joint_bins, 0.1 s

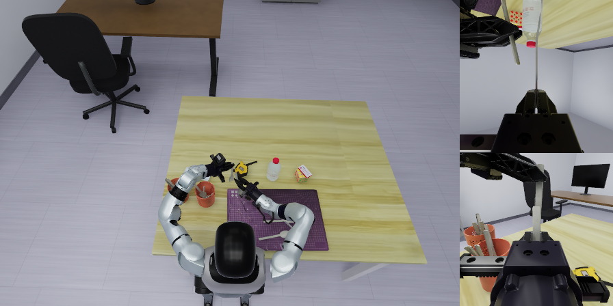R joints -87 -42 126 0 -82 49 9, 369 24 193, 63 78 -1, 78 -63 1, 9. L joints -73 48 -37 12 -69 48 -27, 393 49 267, 52 -78 -35, 82 57 -5, 1. Camera -184 20 1184, 57 4 -82, 9 -100 1

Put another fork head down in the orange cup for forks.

128 128 128 128 128 128 128 21 128 128 128 128 127 128 129 0
